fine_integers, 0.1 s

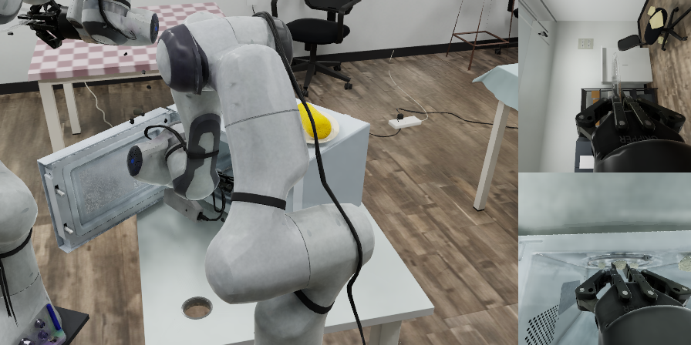R 564 20 66, 73 -43 -53, 49 87 -2, 23. L 497 525 478, -2 100 -1, 0 -1 -100, 9. Camera -612 -411 852, 82 25 -52, 30 -95 0
56364,1990,6577,5355,20797,-3234,2251,49663,52508,47768,-15788,-201,156,904

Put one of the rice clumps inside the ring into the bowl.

52186,3693,12166,5156,20510,-3001,36,49662,52496,47765,-15787,-207,153,4
